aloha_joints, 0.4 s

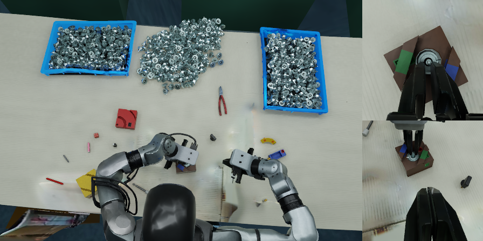R joints -19 -91 16 -16 55 7 55, 238 -150 150, 20 74 -64, 97 -26 0, 0. L joints -75 37 -67 0 -19 40 -60, 250 -17 47, -16 -46 -87, -95 30 1, 6. Camera 42 -8 1158, 31 1 -95, 7 -100 1
[-1.310, 0.641, -1.170, 0.000, -0.328, 0.706, -1.049, 0.07, -0.329, -1.584, 0.283, -0.276, 0.961, 0.119, 0.956, 0.00]

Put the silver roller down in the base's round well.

[-1.292, 0.627, -1.189, 0.027, -0.307, 0.673, -1.034, 0.00, -0.329, -1.584, 0.283, -0.276, 0.961, 0.119, 0.956, 0.00]
